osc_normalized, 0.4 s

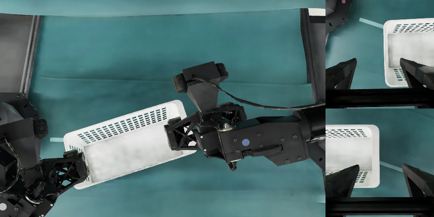R -7 -58 203, 39 16 -91, 32 -95 -3, 66. L -104 243 187, 41 15 -90, 31 -95 -2, 66. Camera -164 5 810, 29 2 -96, 2 -100 -1

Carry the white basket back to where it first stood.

[-0.009, -0.001, -0.001, -0.002, 0.001, 0.001, -1.00, -0.001, -0.004, 0.001, 0.002, 0.006, 0.008, -0.99]
